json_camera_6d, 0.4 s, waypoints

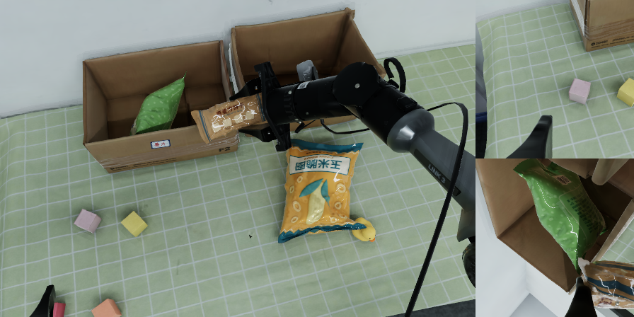R 9 -81 626, -71 4 71, 28 93 23, 51. L -292 178 453, -9 -47 88, 99 3 11, 89. Camera 755, 0 -42 -91
{"right": {"position": [0.009, -0.081, 0.626], "rotation": [0.650, -0.358, 0.671, 0.277, 0.933, 0.229], "gripper": 0.051}, "left": {"position": [-0.292, 0.178, 0.453], "rotation": [0.077, -0.883, -0.463, 0.993, 0.027, 0.115], "gripper": 0.089}}

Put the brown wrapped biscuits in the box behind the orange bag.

{"right": {"position": [0.066, -0.185, 0.589], "rotation": [0.607, -0.733, 0.309, 0.525, 0.661, 0.536], "gripper": 0.046}, "left": {"position": [-0.292, 0.178, 0.453], "rotation": [0.077, -0.883, -0.463, 0.993, 0.027, 0.115], "gripper": 0.090}}
